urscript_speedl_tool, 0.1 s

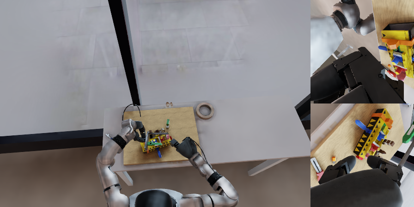R 79 1034 330, -45 81 37, -67 -58 47, 22, tips -11 61 126, -11 91 124, -47 34 57. L -87 1004 353, 54 54 -65, 21 66 72, 15, tips 23 67 119, 27 89 124, 51 33 44. Camera 1173, -2 87 49, 100 2 0

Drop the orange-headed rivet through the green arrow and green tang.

speedl(in_tool([-0.028, -0.061, 0.052, 0.63, -0.23, 0.05]), a=5) # right
rq_move(180) # right
set_thumb([0.000, 0.000, 0.000]) # right
set_index([0.000, 0.000, 0.000]) # right
set_middle([0.000, 0.000, 0.000]) # right
speedl(in_tool([0.000, 0.000, 0.000, 0.00, 0.00, 0.00]), a=5) # left
rq_move(255) # left
set_thumb([0.000, 0.000, 0.000]) # left
set_index([0.000, 0.000, 0.000]) # left
set_middle([0.000, 0.000, 0.000]) # left
